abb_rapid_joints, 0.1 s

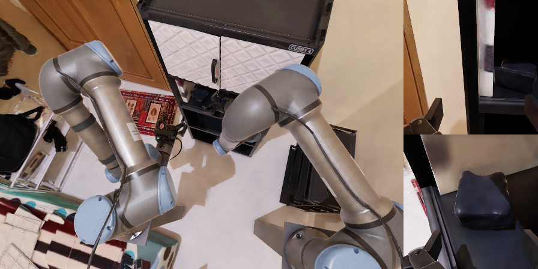R joints -48 -167 -95 43 103 -11, 596 130 639, 41 67 -62, 85 -53 0, 87. L joints -54 -167 -139 296 -53 -175, 479 285 664, 99 -3 -14, -3 -100 0, 88. Camera 87 -5 1618, 31 14 -94, 18 -98 -8
T_ROB_R: MoveAbsJ [-48.2,-167.3,-94.7,42.5,103.1,-11.3], vmax, fine, tool0;
T_ROB_R: g_MoveTo 87.4;
T_ROB_L: MoveAbsJ [-53.7,-166.8,-138.7,295.6,-52.9,-174.7], vmax, fine, tool0;
T_ROB_L: g_MoveTo 87.6;

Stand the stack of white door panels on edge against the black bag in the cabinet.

T_ROB_R: MoveAbsJ [-47.0,-164.8,-105.7,51.5,100.5,-9.3], vmax, fine, tool0;
T_ROB_R: g_MoveTo 87.1;
